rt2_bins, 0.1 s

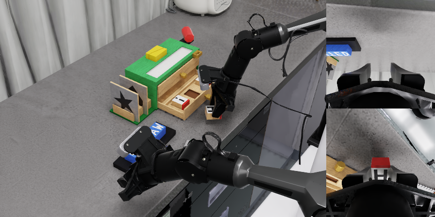R 278 -63 51, 21 19 -96, -69 72 -1, 34. L 256 325 117, 74 6 -67, -8 100 0, 40. Camera -188 752 806, 49 -60 -63, -78 -63 0

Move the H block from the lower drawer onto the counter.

0 128 128 128 128 129 128 255 128 128 128 128 128 128 138
